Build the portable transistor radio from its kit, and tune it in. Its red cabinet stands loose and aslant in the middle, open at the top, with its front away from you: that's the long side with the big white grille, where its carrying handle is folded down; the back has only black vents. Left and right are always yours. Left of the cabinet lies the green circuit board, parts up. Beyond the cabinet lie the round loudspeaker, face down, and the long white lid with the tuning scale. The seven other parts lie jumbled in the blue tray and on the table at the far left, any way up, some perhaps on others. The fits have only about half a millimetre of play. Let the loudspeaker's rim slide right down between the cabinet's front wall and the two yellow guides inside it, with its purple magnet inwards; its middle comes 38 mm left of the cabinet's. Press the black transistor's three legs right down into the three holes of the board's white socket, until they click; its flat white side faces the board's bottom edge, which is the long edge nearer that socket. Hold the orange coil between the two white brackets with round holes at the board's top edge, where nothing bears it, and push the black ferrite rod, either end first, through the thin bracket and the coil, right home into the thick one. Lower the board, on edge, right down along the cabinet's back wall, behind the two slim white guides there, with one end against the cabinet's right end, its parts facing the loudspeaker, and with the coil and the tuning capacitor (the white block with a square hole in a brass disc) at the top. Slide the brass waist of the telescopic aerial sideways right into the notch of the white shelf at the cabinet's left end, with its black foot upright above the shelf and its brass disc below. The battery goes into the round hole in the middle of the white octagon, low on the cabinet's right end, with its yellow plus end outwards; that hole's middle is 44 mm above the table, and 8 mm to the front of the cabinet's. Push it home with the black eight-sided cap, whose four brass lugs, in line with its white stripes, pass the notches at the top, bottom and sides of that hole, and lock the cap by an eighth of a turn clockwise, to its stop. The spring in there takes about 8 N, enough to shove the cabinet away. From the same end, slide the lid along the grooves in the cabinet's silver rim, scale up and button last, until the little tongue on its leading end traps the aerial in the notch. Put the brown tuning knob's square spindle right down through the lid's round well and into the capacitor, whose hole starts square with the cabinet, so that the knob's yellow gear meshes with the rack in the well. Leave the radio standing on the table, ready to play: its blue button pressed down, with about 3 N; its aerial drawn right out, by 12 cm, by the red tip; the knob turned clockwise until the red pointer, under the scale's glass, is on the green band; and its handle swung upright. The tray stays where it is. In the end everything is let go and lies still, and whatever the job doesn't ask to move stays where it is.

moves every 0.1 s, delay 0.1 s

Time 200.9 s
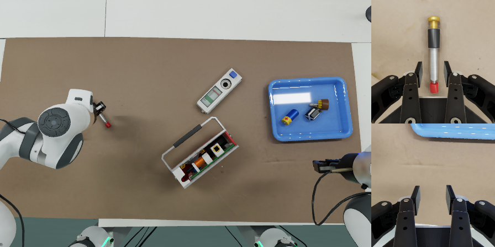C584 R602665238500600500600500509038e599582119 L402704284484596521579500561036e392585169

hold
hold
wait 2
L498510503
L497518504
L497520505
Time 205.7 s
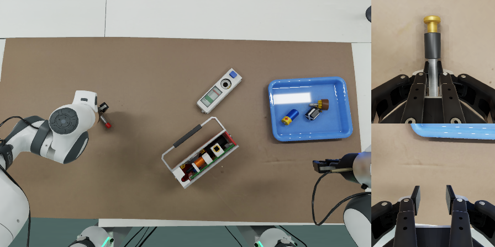C584 R602665238500600500600500509038e599582119 L400716287484596521579500562014e393588175

L501442501
L502430502
L504446501
L506469500500503498490
L508491501499503497490
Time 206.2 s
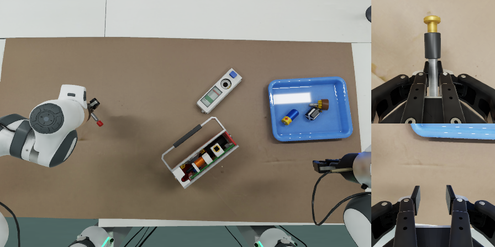C584 R602665238500600500600500509038e599582119 L398697287481596522577501564014e391585167

L509504502498503497490
L509508502497503497490
L508508502498503497490
L507506504498502498490
L504505505
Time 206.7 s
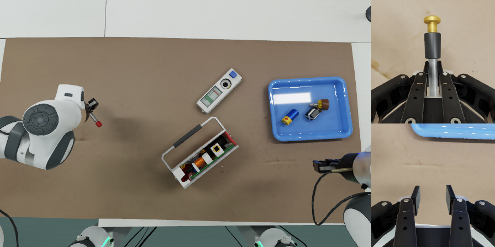C584 R602665238500600500600500509038e599582119 L399695286483596522578500562014e391584165

L502503505
L501501506
L500499506
L499498505
L499499503
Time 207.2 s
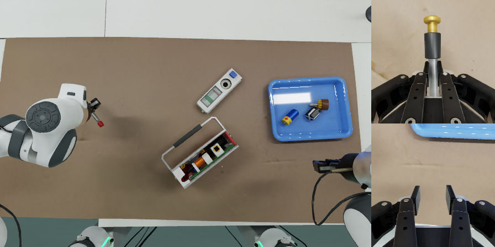C584 R602665238500600500600500509038e599582119 L401696287484596521579500562014e391585167

hold
hold
L498500499
hold
hold
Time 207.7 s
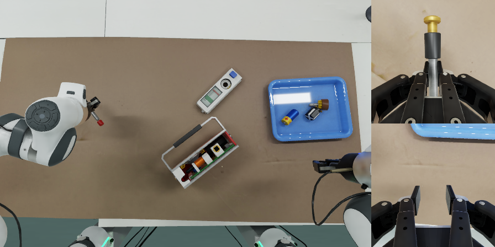C584 R602665238500600500600500509038e599582119 L400696287484596521579500562014e391585167

hold
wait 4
L509481493498500498490
L518462487495500496490
L526443482493500494490
L530429479493501494490
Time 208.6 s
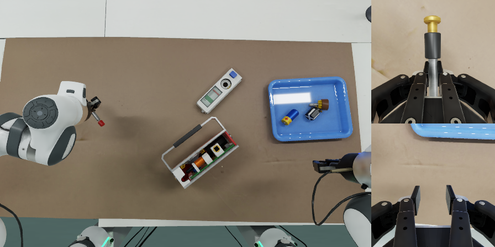C584 R602665238500600500600500509038e599582119 L403693286486597518578500562014e391585166

L534427475491501492490
L537432471490500491490
L539448471488500490490
L539463472488500490490
L537475475488500490490
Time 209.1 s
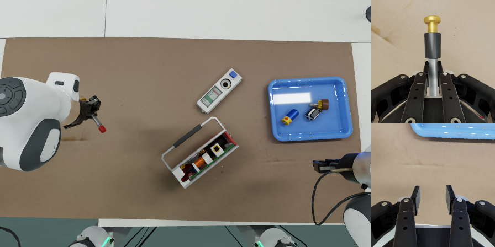C584 R602665238500600500600500509038e599582119 L416670277498600505579499562014e391583159

L538486476487500490490
L539492476486500489490
L535496480487499491490
L536500481486499490490
L538501481485499490490
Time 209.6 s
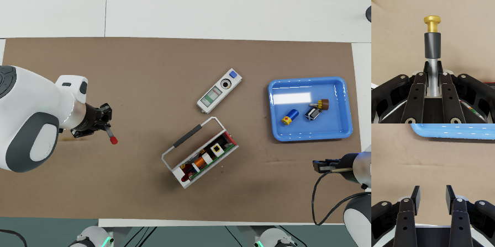C584 R602665238500600500600500509038e599582119 L431664267513599488579497561014e392583160

L536501482486500491490
L537501482486500491490
L539501481485500490490
L536500482486499491490
L536501481486499491490
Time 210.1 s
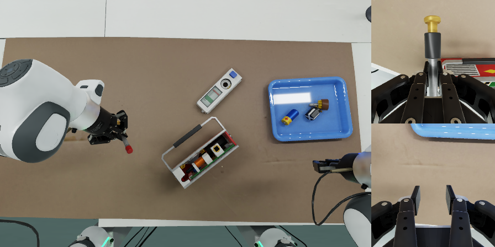C584 R602665238500600500600500509038e599582119 L445664258527592471579497562014e394584164

L537500480485499490490
L535500480486499491490
L536501480485500491490
L538501479485500491490
L535501480486500492490
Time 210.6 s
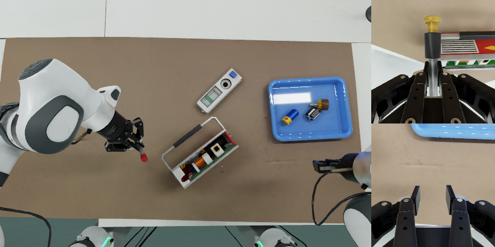C584 R602665238500600500600500509038e599582119 L459663250540580456578496562014e396586169

L536502480485500491490
L537502478484499491490
L534502480485499492490
L536502479485500491490
L538502477484500491490
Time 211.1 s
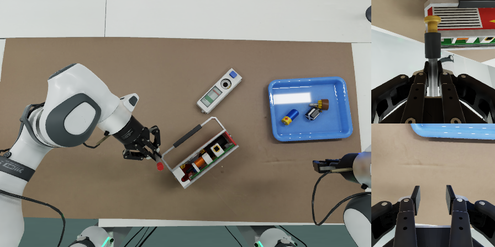C584 R602665238500600500600500509038e599582119 L474663242550565443578495563014e398588173

L535502478485500492490
L536504477485500492490
L535504477485500492490
L532504477485500492490
L522505482489500495490
